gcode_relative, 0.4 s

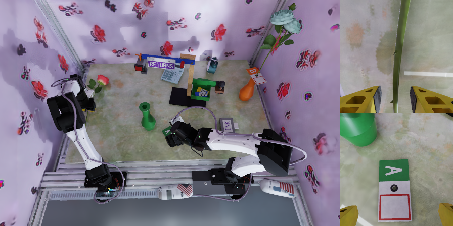R 197 -46 87, 53 36 -77, 52 -85 -4, 80. L 389 461 27, 1 11 -99, -4 -99 -11, 30. Camera -188 -22 942, 51 1 -86, -2 -100 -2

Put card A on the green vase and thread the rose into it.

T1 G91 G1 X-5.7 Y5.9 Z-17.1 A-1.2 B0.6 C0.8 S80.2
T2 G91 G1 X0.0 Y0.0 Z0.0 A0.0 B0.0 C0.0 S30.0
